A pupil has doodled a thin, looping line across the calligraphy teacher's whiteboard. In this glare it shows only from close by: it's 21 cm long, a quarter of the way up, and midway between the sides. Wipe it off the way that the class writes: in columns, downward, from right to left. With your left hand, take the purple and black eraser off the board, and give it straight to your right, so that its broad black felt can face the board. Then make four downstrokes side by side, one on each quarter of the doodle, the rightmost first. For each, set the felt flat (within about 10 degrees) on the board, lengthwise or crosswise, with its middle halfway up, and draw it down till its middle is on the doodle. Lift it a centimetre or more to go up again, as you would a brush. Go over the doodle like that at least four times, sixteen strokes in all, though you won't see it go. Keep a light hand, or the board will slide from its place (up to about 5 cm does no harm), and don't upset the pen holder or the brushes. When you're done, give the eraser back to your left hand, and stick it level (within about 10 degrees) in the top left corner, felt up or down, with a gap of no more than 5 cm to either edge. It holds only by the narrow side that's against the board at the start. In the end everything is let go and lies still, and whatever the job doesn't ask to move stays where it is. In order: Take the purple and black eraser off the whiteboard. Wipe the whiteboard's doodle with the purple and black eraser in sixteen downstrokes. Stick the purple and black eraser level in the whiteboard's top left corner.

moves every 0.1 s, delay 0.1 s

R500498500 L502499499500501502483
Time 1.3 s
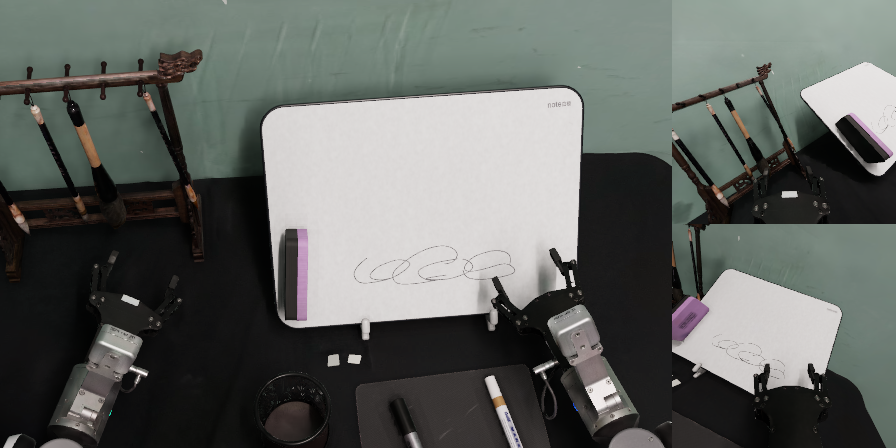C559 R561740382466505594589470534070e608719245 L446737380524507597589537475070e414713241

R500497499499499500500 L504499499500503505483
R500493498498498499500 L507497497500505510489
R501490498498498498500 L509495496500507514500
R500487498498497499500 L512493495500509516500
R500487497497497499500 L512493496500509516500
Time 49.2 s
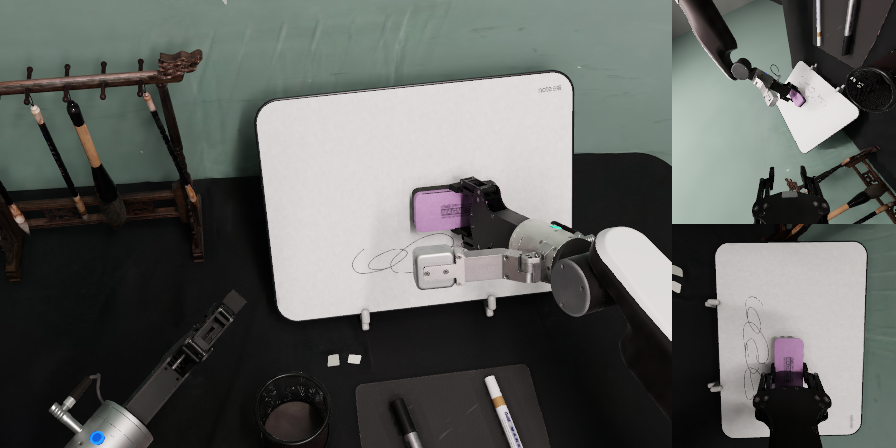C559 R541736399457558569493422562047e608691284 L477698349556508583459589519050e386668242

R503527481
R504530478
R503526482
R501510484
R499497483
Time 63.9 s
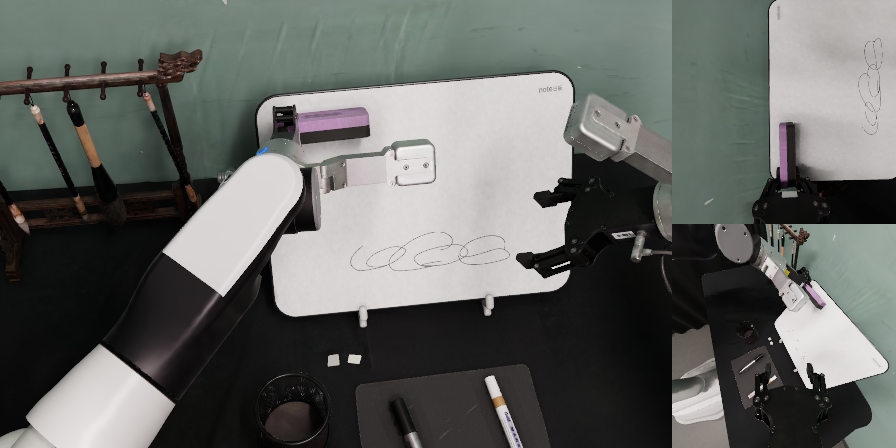C559 R553691366433569528534496594066e626666277 L492710412503563577508577437025e445679296

hold
hold
hold
L500500500501500500529
L500500500501500500529
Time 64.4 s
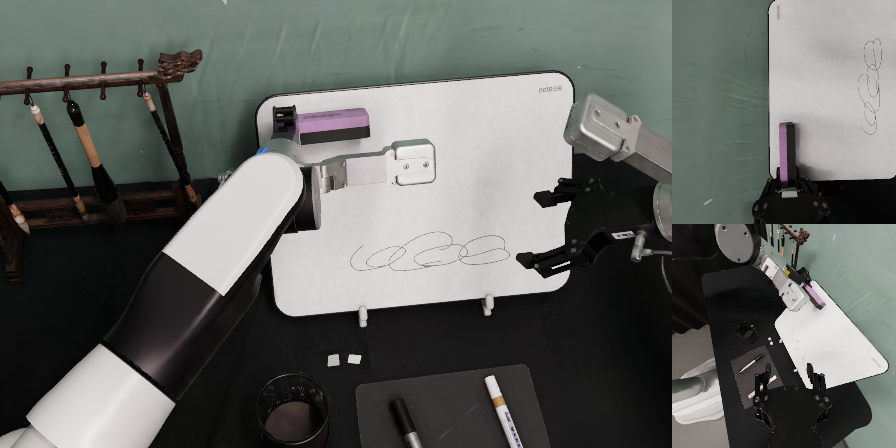C559 R553691366433569528534496594066e626666277 L492710412503563578508577437027e445679296

L500501500500500500524
L499501500500500500507
hold
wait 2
L500497497
L499494493
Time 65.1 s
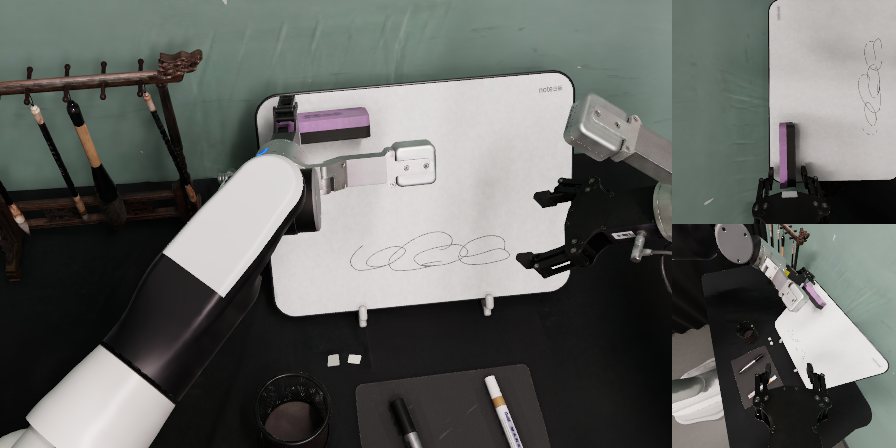C559 R553691366433569528534496594066e626666277 L492710412504563578508577437052e443679296

L498488485
L498484479
L499479475
L499476472
L499479478
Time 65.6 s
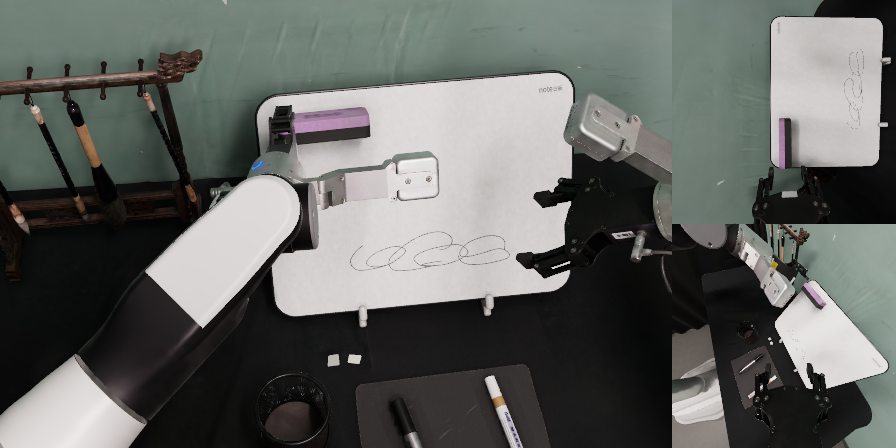C559 R553691366433569528534496594066e626666277 L491701400504563577508577437052e437678295

L499485486
L499493493
L499497498
hold
hold
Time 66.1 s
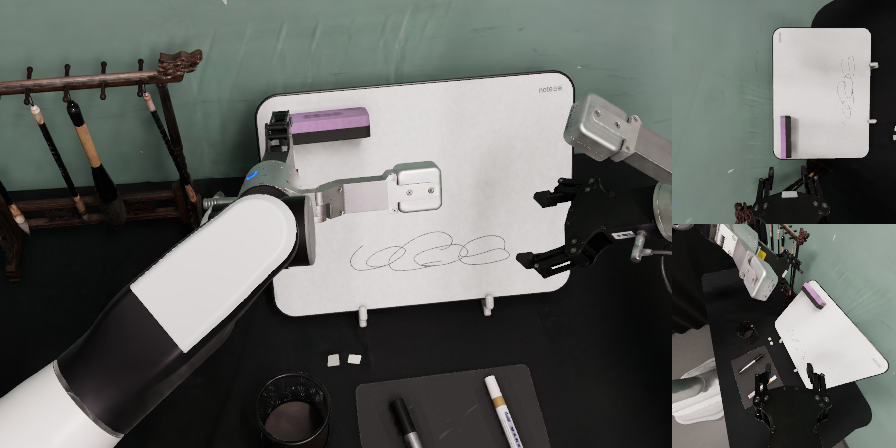C559 R553691366433569528534496594066e626666277 L491698397504563578508577437053e433676294

hold
hold
hold
hold
hold
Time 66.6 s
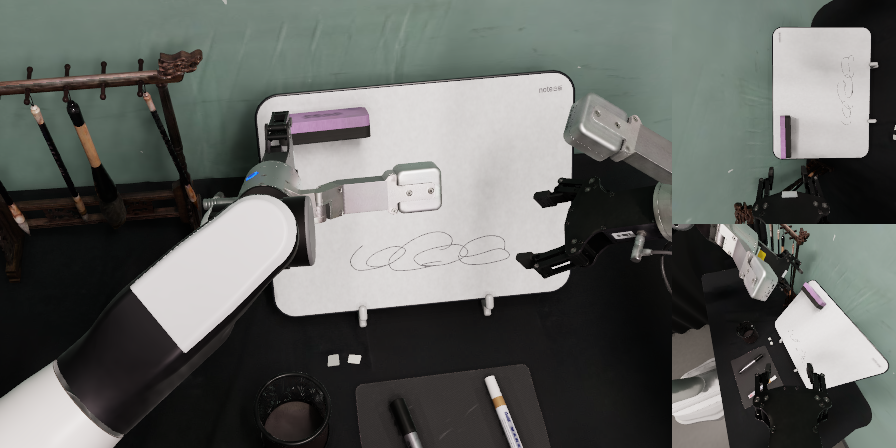C559 R553691366433569528534496594066e626666277 L491698397504563578508577437052e432676294

hold
hold
hold
hold
hold
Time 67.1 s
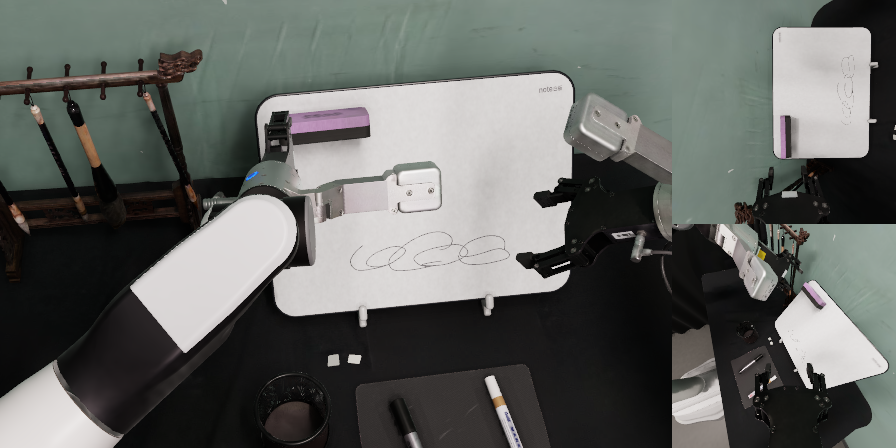C559 R553691366433569528534496594066e626666277 L491698397504563578508577437053e432676294

done
